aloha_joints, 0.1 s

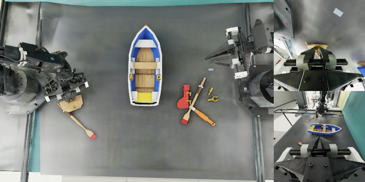R joints -59 -36 72 87 60 -123, 72 -212 175, -13 93 -34, 99 14 2, 3. L joints 10 -6 57 -25 51 -90, -39 274 31, -37 9 -93, 42 -87 -25, 10. Camera -149 -8 816, 18 3 -98, 2 -100 -3
[0.173, -0.107, 1.003, -0.444, 0.893, -1.564, 0.13, -1.027, -0.627, 1.262, 1.514, 1.052, -2.139, 0.03]

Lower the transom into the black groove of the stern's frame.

[0.172, -0.113, 0.995, -0.436, 0.911, -1.578, 0.00, -1.027, -0.627, 1.262, 1.514, 1.052, -2.139, 0.04]
